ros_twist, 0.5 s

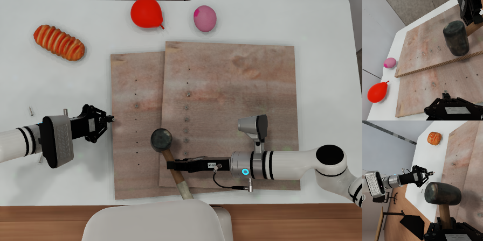R 216 -22 104, 5 89 -45, 22 -45 -86, 24. L 332 134 72, 36 -67 -65, -88 -1 -48, 1. Camera 144 -11 881, 22 -3 -98, -2 -100 3

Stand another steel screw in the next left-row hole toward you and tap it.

right_twist: {linear: {x: 0.000, y: 0.000, z: 0.000}, angular: {x: 0.00, y: 0.00, z: 0.00}}
right_gripper: {position: 0.000}
left_twist: {linear: {x: -0.017, y: -0.053, z: -0.056}, angular: {x: -0.65, y: 0.77, z: 0.55}}
left_gripper: {position: 0.000}
